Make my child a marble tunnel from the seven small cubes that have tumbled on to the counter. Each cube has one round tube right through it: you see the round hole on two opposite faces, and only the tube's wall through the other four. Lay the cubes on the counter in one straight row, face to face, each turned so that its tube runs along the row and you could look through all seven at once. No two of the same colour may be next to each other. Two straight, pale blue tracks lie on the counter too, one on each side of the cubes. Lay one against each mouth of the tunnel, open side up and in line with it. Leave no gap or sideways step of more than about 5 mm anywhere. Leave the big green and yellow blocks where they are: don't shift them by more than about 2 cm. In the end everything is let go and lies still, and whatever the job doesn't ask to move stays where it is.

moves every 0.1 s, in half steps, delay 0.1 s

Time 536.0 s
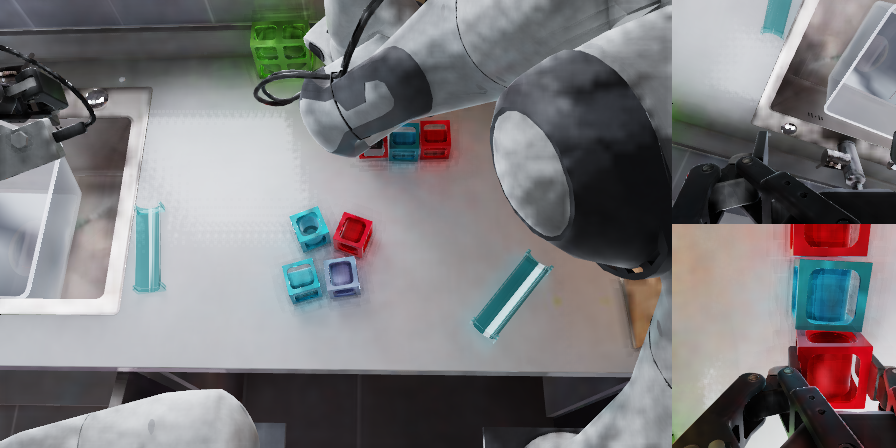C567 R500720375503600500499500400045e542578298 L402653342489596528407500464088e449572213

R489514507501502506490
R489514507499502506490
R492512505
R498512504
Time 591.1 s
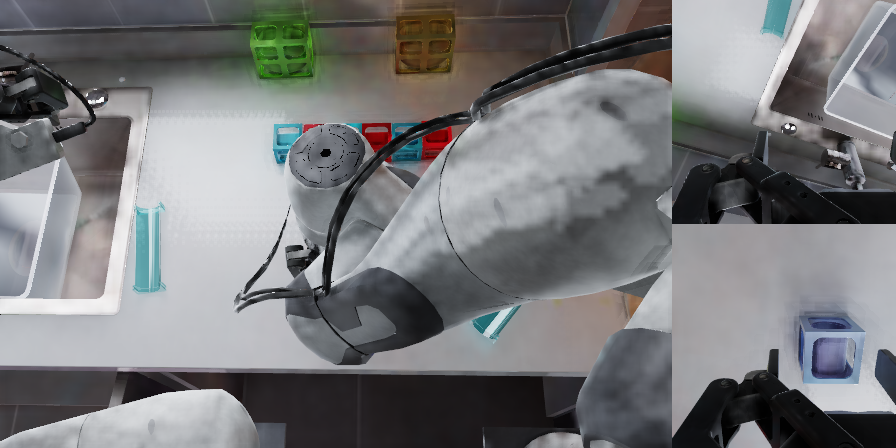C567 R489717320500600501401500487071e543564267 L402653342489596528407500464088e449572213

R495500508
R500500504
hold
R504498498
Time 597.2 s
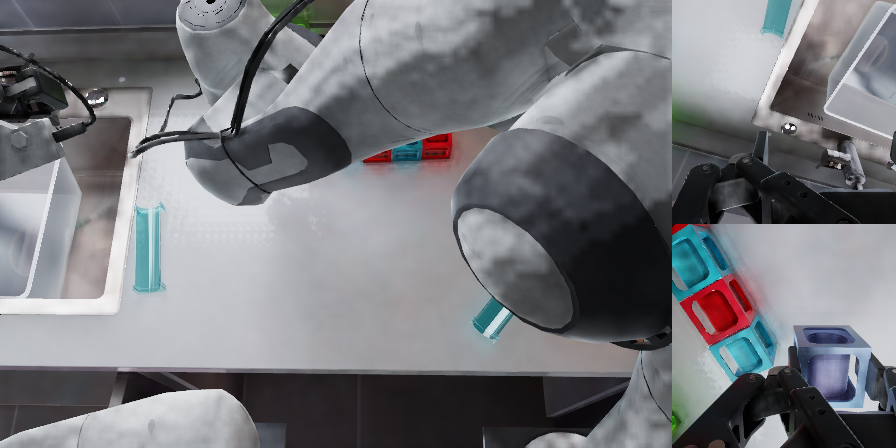C567 R461708361500600503457502410045e534577292 L402653342489596528407500464088e449572213

R445482576494440499490
R449496576494440499490
R453512576494440499490
R471540558494454499490
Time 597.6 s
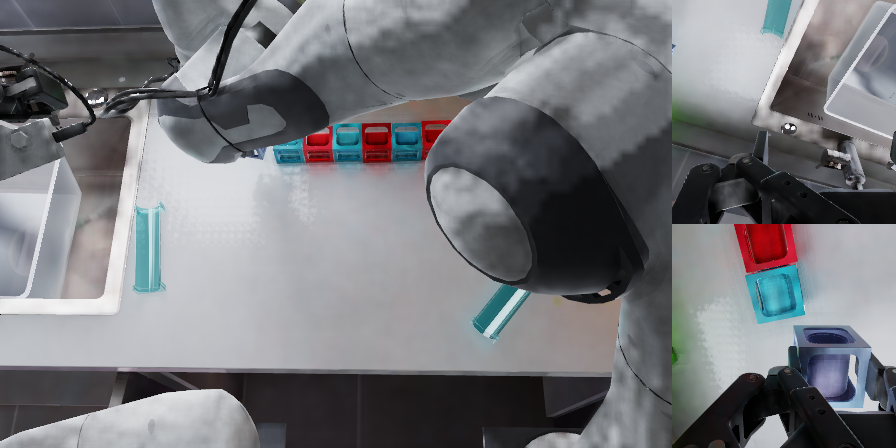C567 R455707371501600503484503401045e531583299 L402653342489596528407500464088e449572213

R487556537494470501490
R498560520494482501490
R501546512496486502490
R501532510498490504490
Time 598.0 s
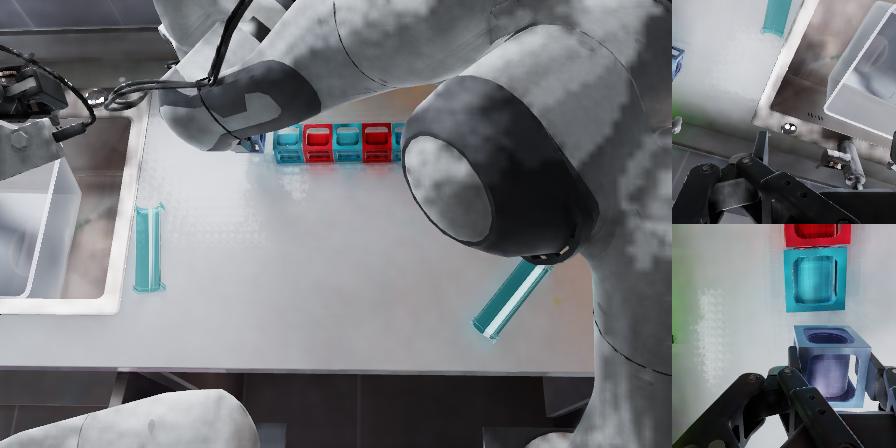C567 R454716375502600500494500400045e529590305 L402653342489596528407500464088e449572213

R501522510500492504490
R501516508500492504490
R503512508500492504490
R501510506500494504490
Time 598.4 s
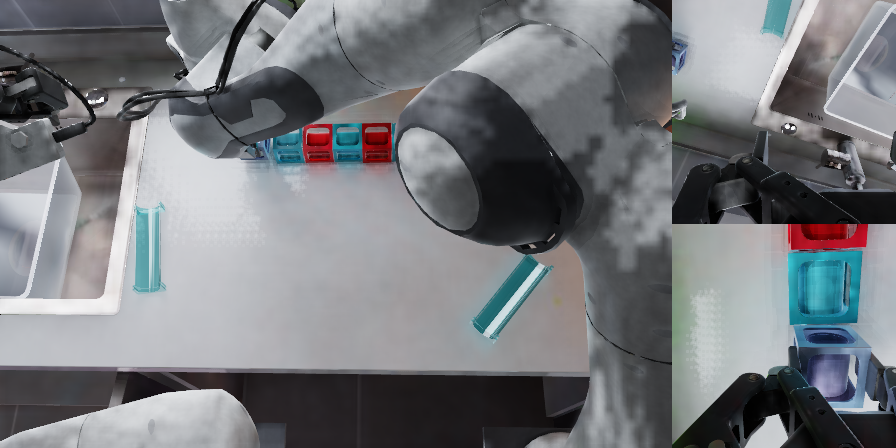C567 R455721375502600500495500400045e528593307 L402653342489596528407500464088e449572213

R501506506500494504490
R499500506500494504490
R499494506500494504490
R498492506500494504490
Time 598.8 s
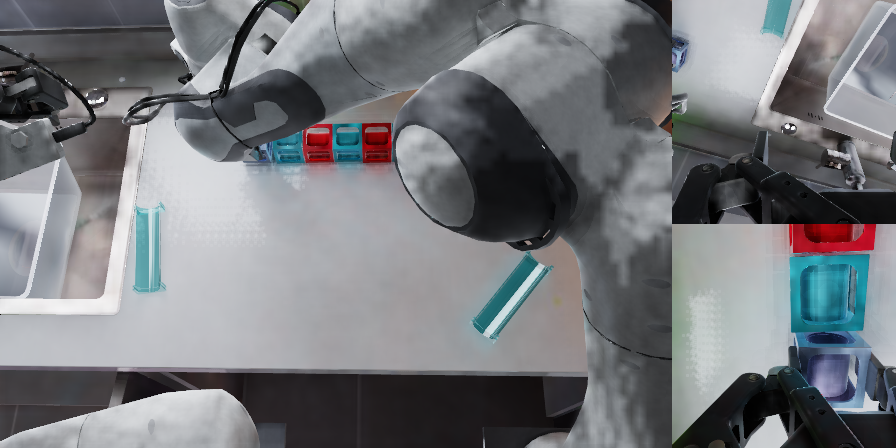C567 R455723375501600500495500400045e528594308 L402653342489596528407500464088e449572213

R498490506500494504490
R499490506500494504490
R500490504500494502490
R502494502
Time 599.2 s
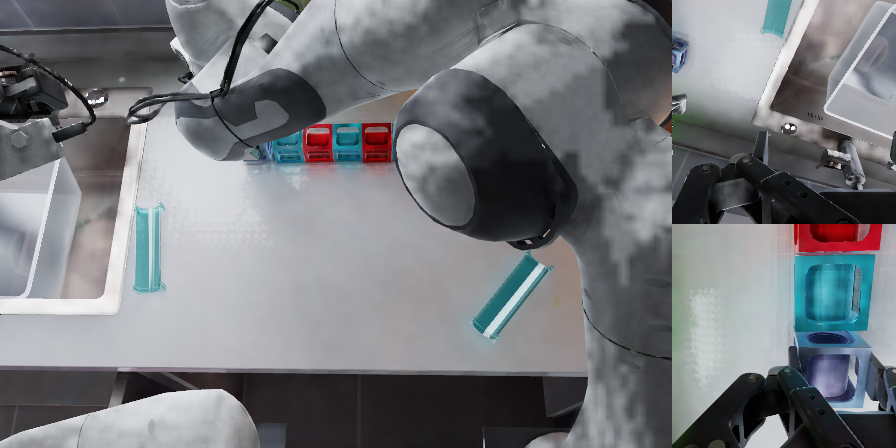C567 R455723376501600500497500400045e528594308 L402653342489596528407500464088e449572213

R504498498
R506500495
R509502493
R507502493
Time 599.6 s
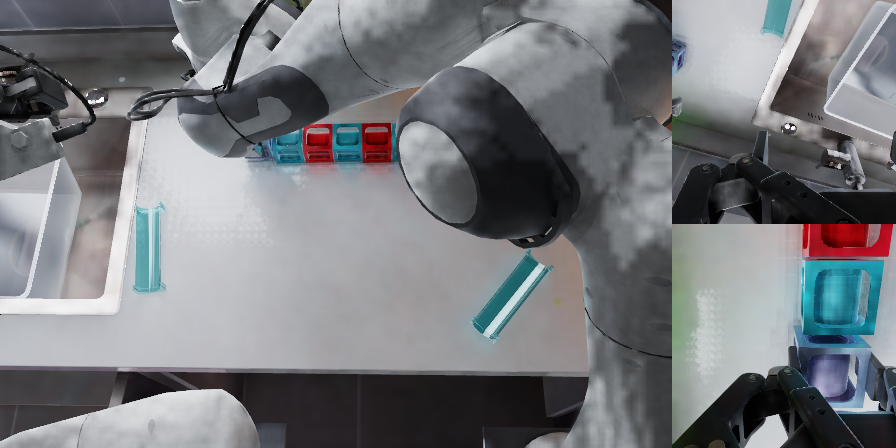C567 R456722377501600500498500400045e529594308 L402653342489596528407500464088e449572213

R505502490
R503502490
R503502488
R503502488
R503502488
R503502488
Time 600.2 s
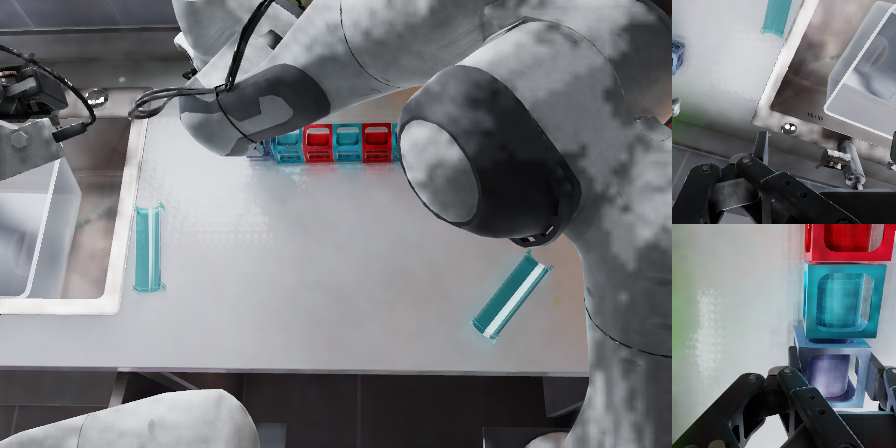C567 R456723377501600500498500400045e529594309 L402653342489596528407500464088e449572213

R503500490
R502498494
R502496496
R502494498
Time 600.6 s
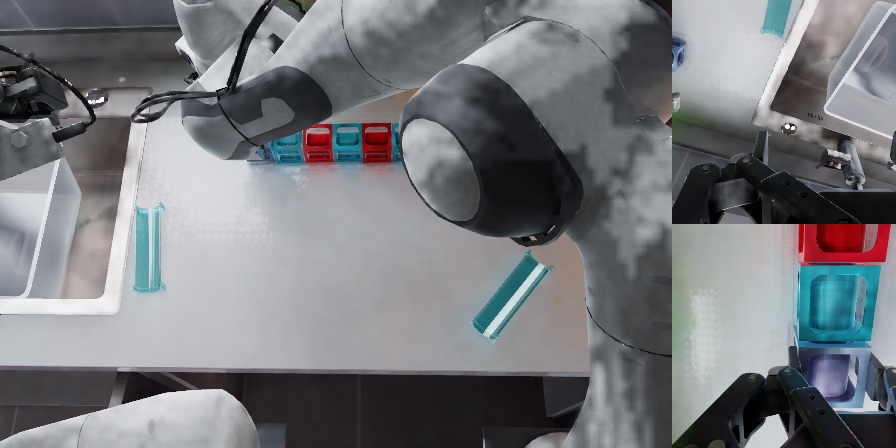C567 R457723376500600500498500400045e529594309 L402653342489596528407500464088e449572213

R502494500
R502494500
R502496498
hold
hold
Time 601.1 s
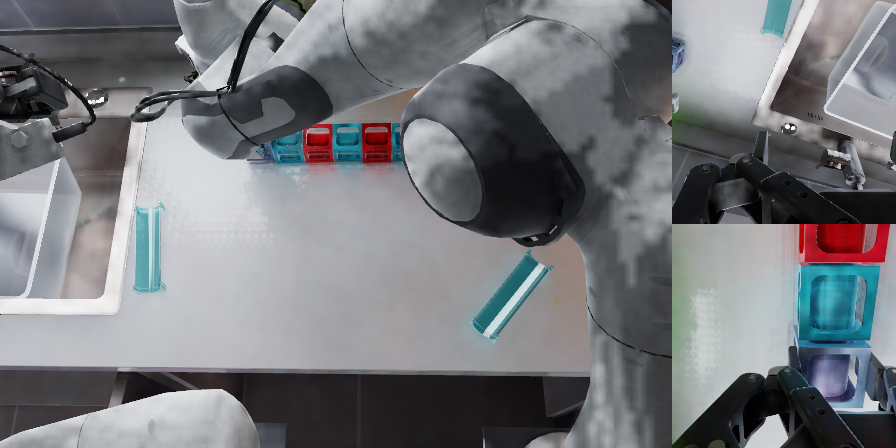C567 R457723376500600500498500400045e529593308 L402653342489596528407500464088e449572213

hold
hold
hold
R500500500500502500526
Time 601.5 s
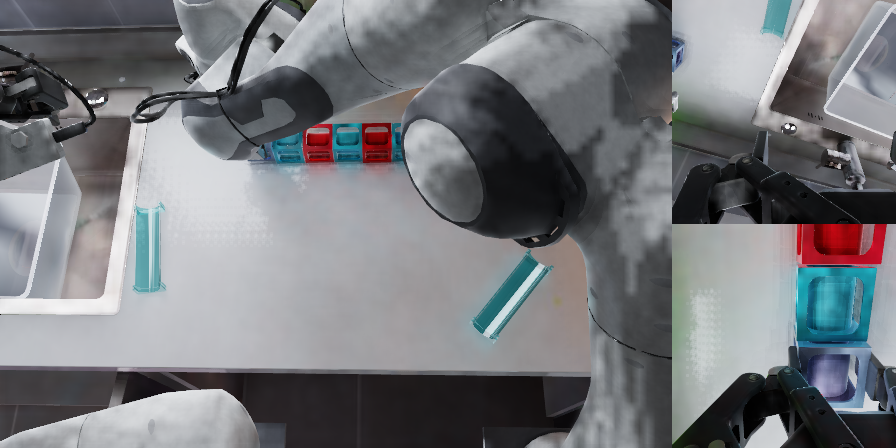C567 R457723376500600500498500400045e530593308 L402653342489596528407500464088e449572213

R500500500500502500526
R500500502500502500526
R500500502500502500518
R500500502500502500509
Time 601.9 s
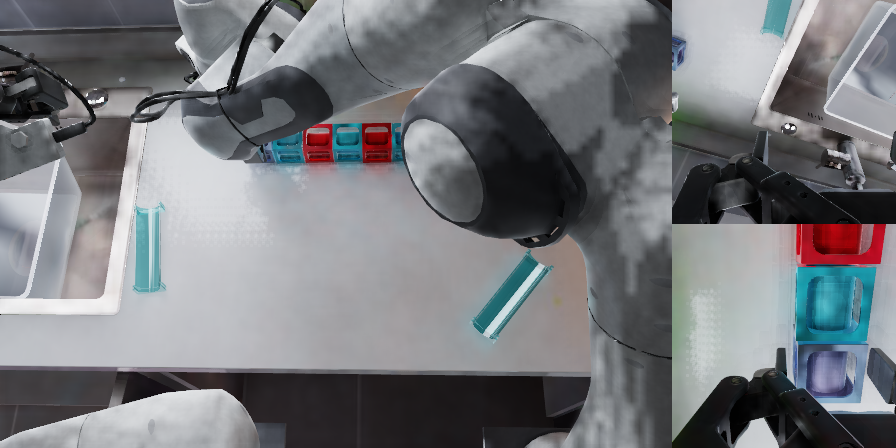C567 R457723376500600500498500400070e530593308 L402653342489596528407500464088e449572213

hold
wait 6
R498476500
R498452500
R513428493500508498500
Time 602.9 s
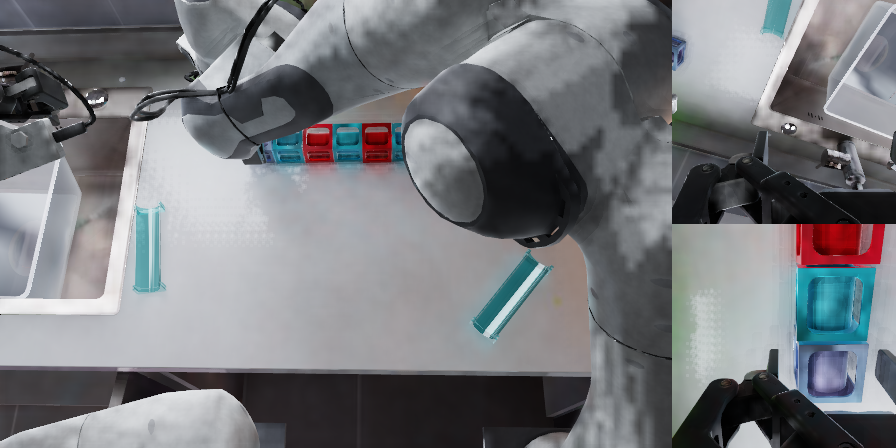C567 R457721377500600500497500400071e530592307 L402653342489596528407500464088e449572213

R528412480498514496500
R532426475499514494500
R552450460497526492500
R569476450497538490500
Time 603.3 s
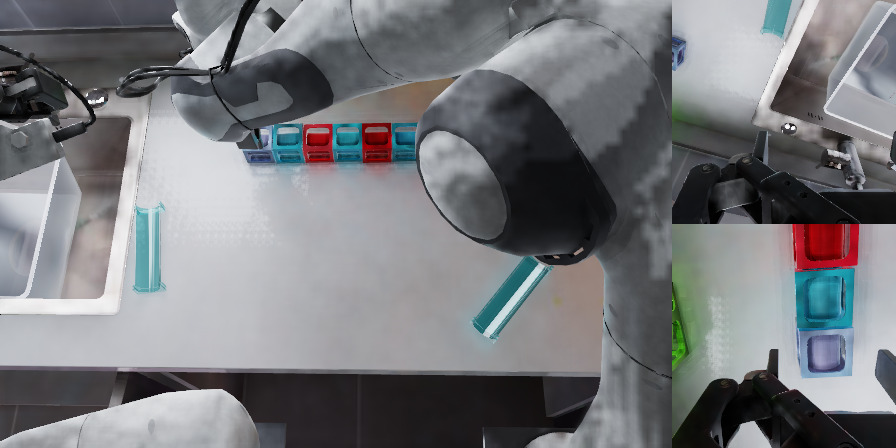C567 R459710376501600501489501401071e532586303 L402653342489596528407500464088e449572213

R581496443495546490494
R591502442495550488494
R591502442495552488500
R589498441495552490500
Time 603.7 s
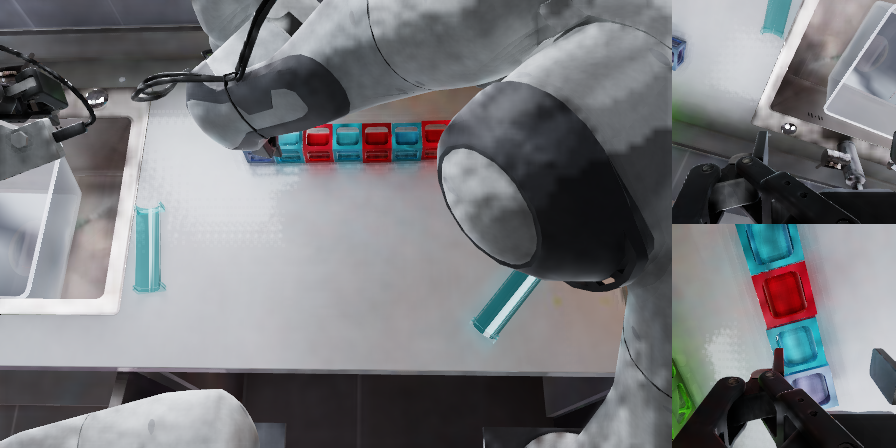C567 R470710369506600498464500407064e535580297 L402653342489596528407500464088e449572213

R587496441495552490500
R585494441495552490500
R585494441493552489500
R585494441493552489500
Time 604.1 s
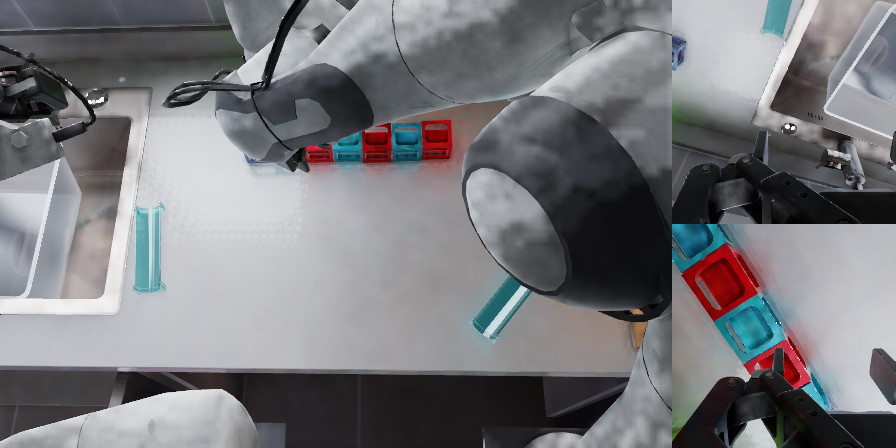C567 R482710362509599493440500420064e538576292 L402653342489596528407500464088e449572213

R585494441491552491500
R585494441491552491500
R585494441491552491500
R583494443491552491500
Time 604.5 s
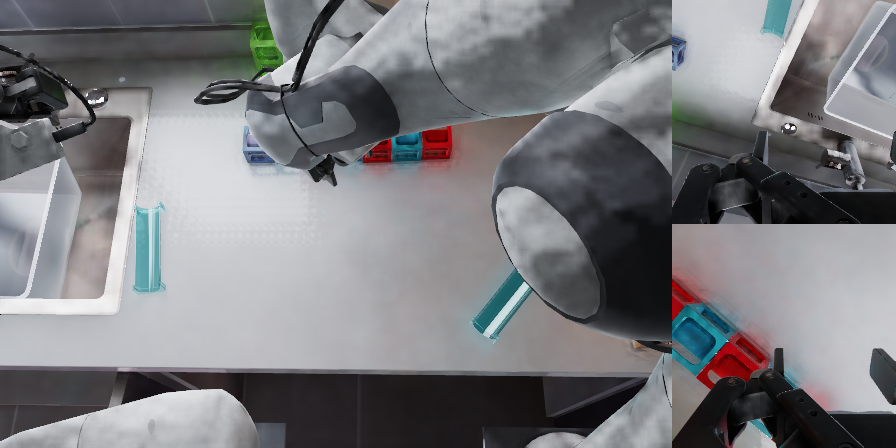C567 R495711355510599486421500439064e541572287 L402653342489596528407500464088e449572213

R581494443491552493500
R581492443491552493500
R581492443488552495500
R581492443488552495500
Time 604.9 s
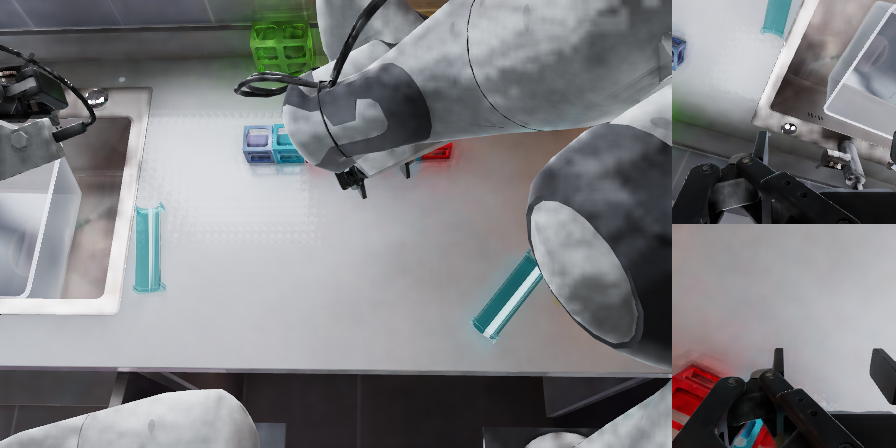C567 R506711348508598479407500463064e544569283 L402653342489596528407500464088e449572213

R579492442488552495500
R579492442488552495500
R577492442488552497500 L506524495494502498477
R577492442488552499500 L513548491490506497477
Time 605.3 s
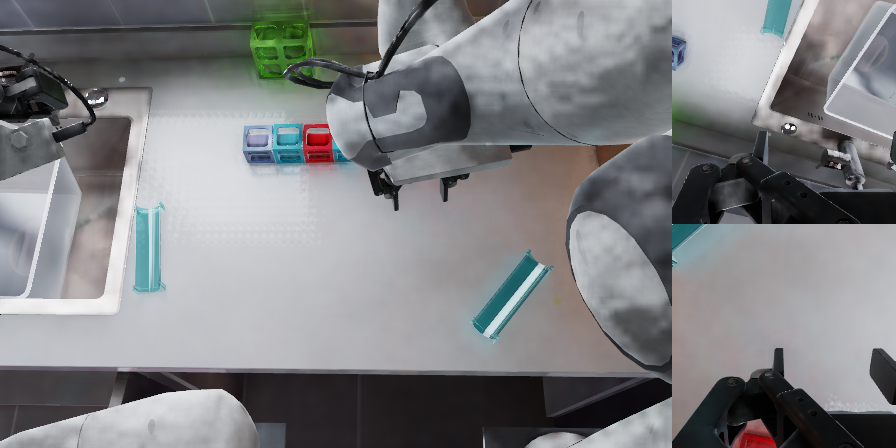C567 R518711341502596472400500491064e548567278 L402653342489596527407500464086e449571213

R569490450488546499500 L519576488484508495479
R562490453490540499500 L523590488481512492489
R554490458490536499500 L523598488481514492500
R533490469494524499500 L515570493486512495500
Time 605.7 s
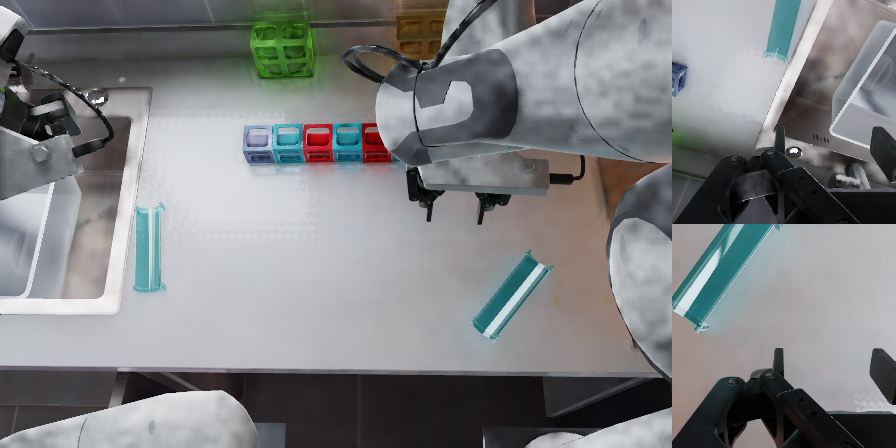C567 R529711335495595468401500514064e552565274 L406665339493598519405500467064e447569217

R531490470494524499500 L512570495486512495500
R533490471494524499500 L515572493484512495500
R541492469492528501500 L519584490483514493500
R534492475494522501500 L515570493486512495500
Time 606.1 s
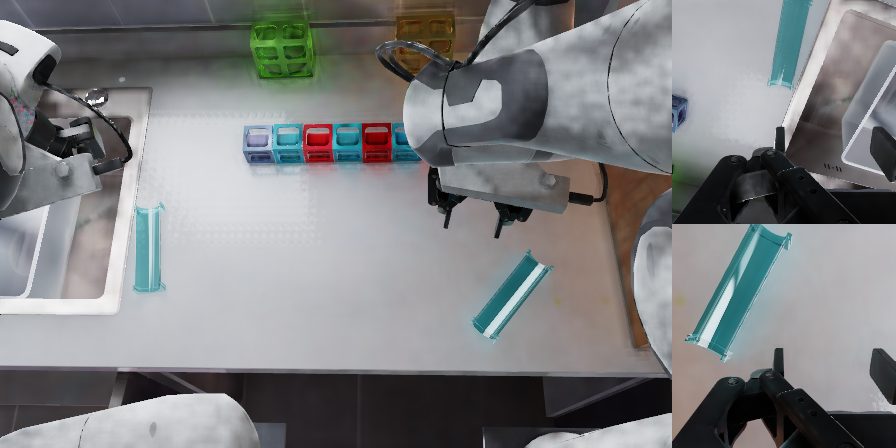C567 R534711331491594467404500527064e554564271 L408676337496599511404499472064e444566225

R536492475494524501500 L517576493484512495500
R536490473492526501500 L517580491482512494500
R541490469492530501500 L521588490481514492500
R532490475494522501500 L515572493485512493500
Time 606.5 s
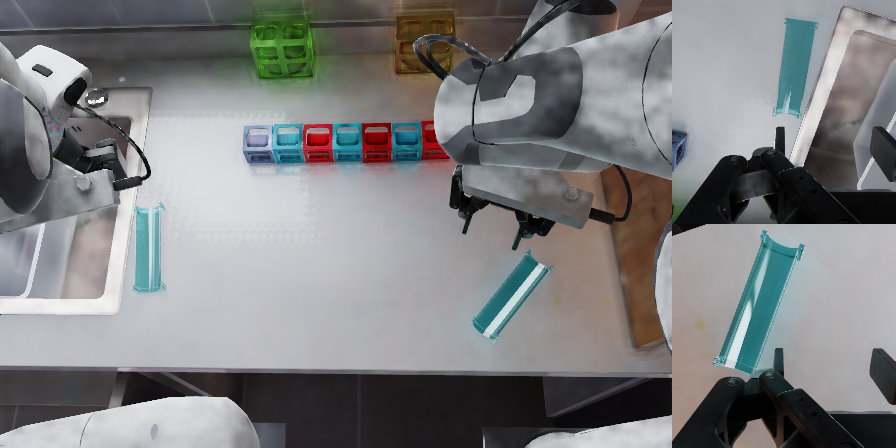C567 R540712328485593466408500540064e556563269 L411687336498600503403499477064e441563234

R534490475494522503500 L515576493484512495500
R532492473494524503500 L515580493482512494500
R530492474494524503500 L514574495484512495500
R532494475494524503500 L514576495484512495500
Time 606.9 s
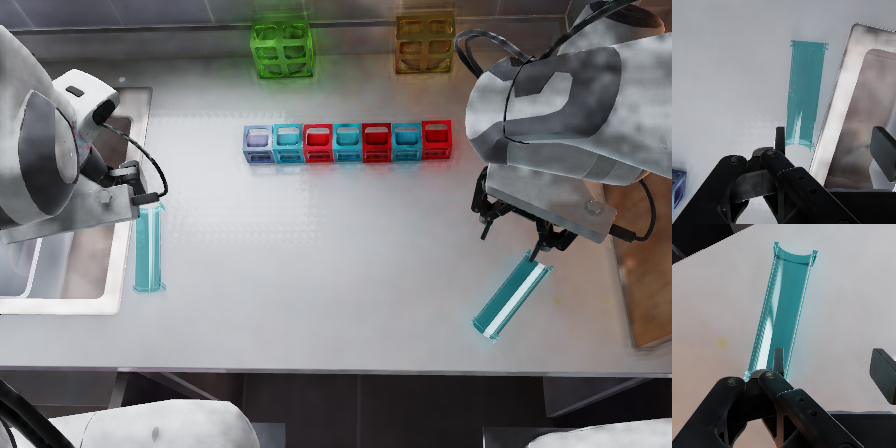C567 R545712325480592466414500552064e557563267 L414698333500600494402499483064e439561246

R530496476494522503500 L510572499486510497500
R522496482496516502500 L506554502490508497500
R517500483496514502500 L502548504490506497500
R515502485496512502500 L499540506492506497500
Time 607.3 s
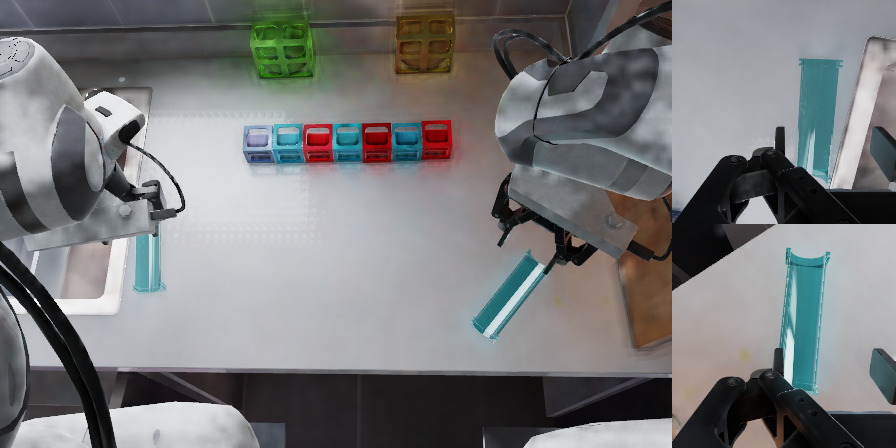C567 R549713322475591467420500560064e559562266 L416708331501599488401499486064e438561257

R511502489496510502500 L499530508494504498500
R511506491498508502500 L499528508496504498500
R511510493498508502500 L499526508
R508510497 L497520508
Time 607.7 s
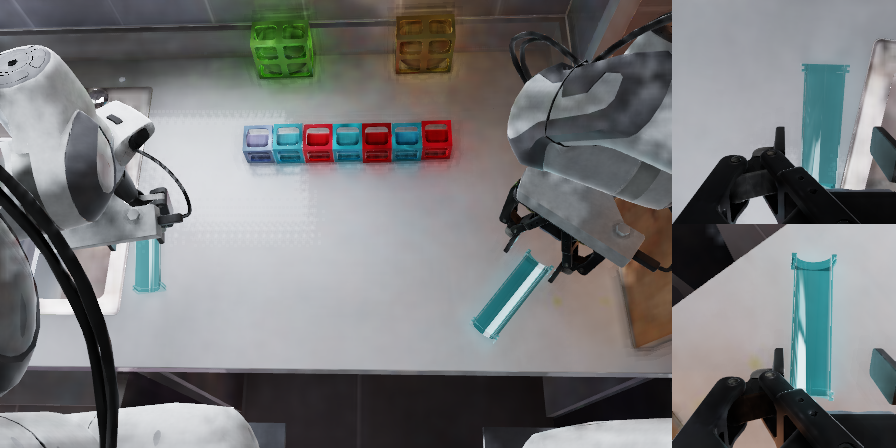C567 R551713319472590467423500564064e559562265 L417713331501599486401499487064e437562263

R508514499 L497518508
R506518501500502500500 L497516508
R506516501 L497512510
R504518502 L497510508
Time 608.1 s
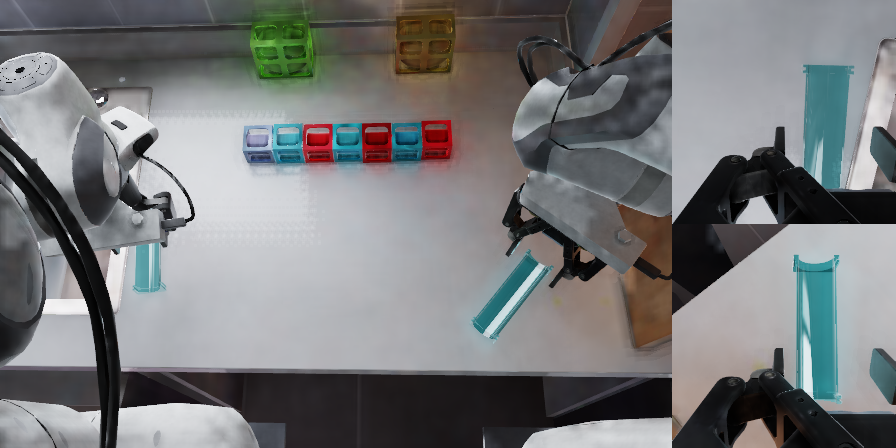C567 R551715318471590467425500566064e560562266 L417716331501599485401499487064e437562266

R504518502 L497510508
R504518504 L497510508
R504518504 L497510508
R504516504 L497508508
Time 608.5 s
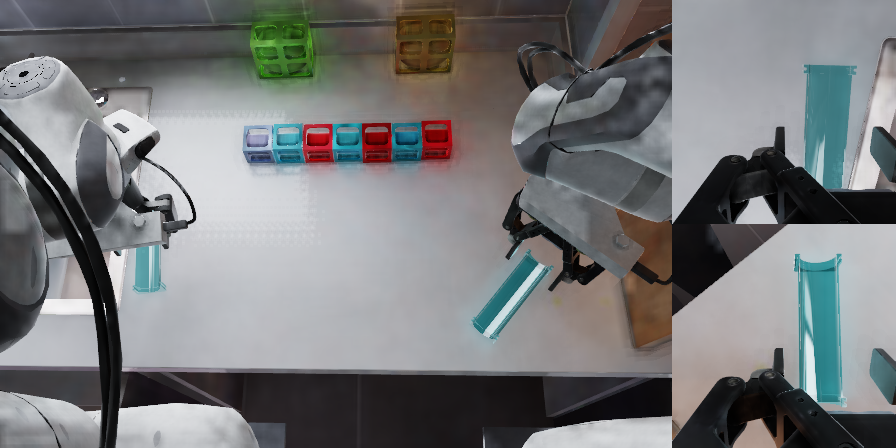C567 R551716318471590468426500567064e560563267 L417717331501599485401499487064e437563268

R502516504 L497506508
R501514506 L497504508
R501512506 L497502508
R501510506 L497500508
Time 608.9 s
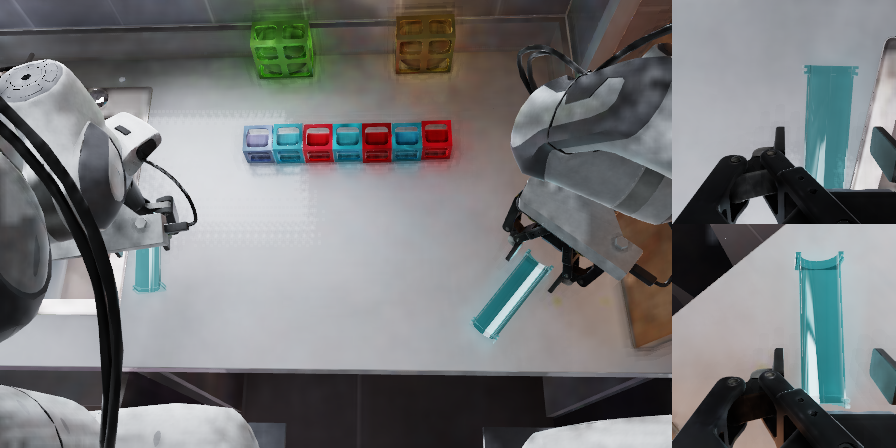C567 R551717318471590468426501568064e560563268 L417718331501599485401499487064e437563269

R501508506 L497498508
R501508506 L497498508
R499508506 L498500504
R499506506
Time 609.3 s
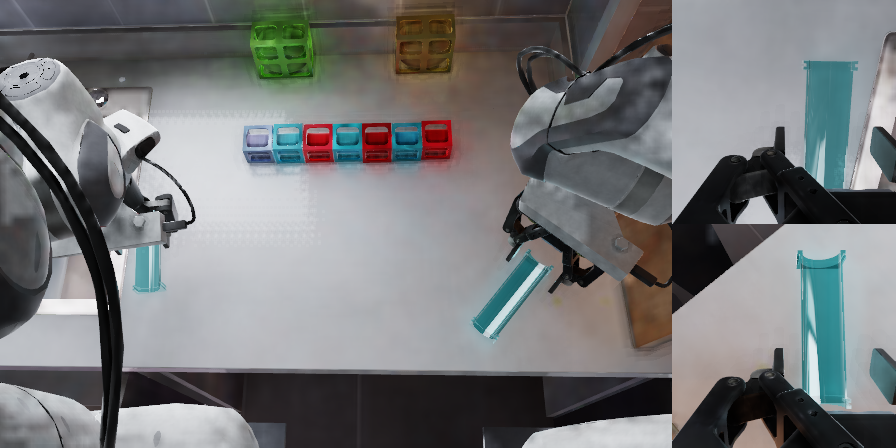C567 R552718318471590467425500567064e560563268 L416718332502599486401500488064e437563270

R499502508
R499500508
R501498506
R502498504
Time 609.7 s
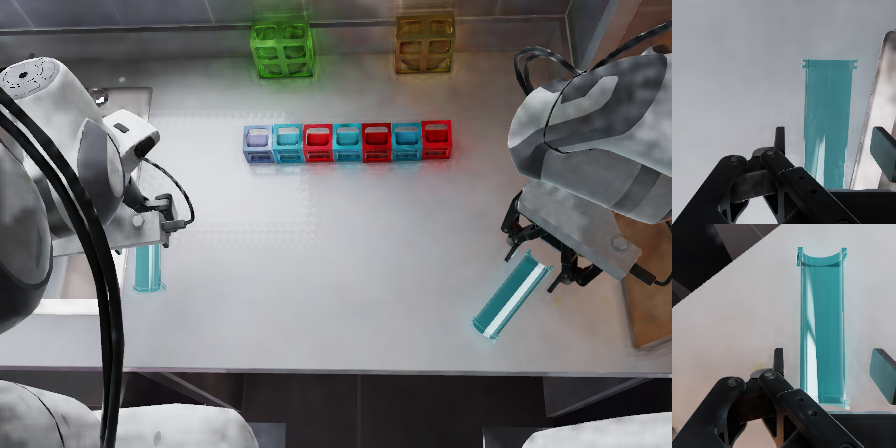C567 R551718318472590467424500566064e560563270 L416718332502599486401500488064e437563270

hold
hold
hold
R498498496
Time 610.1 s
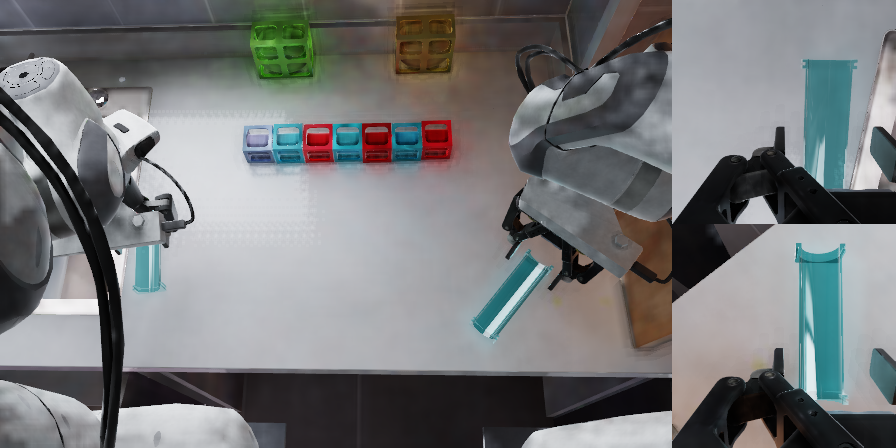C567 R552718319472590467425500566064e560563270 L416718332502599486401500488064e437563270

R498498496
R498498496
R498498496
R498498496
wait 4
R497508494 L498510498498502500500
R491520487 L496522498
R488532481 L496536496
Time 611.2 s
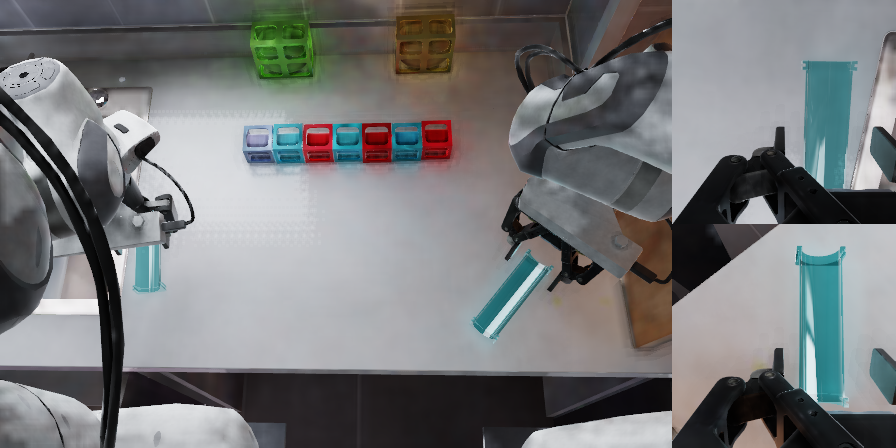C567 R551718318471590467425500566064e560564271 L416719331502599485401500488064e437563271

R486546479 L496548496
R490550481 L496552500
R491548485 L496550502
R495536492 L496538504
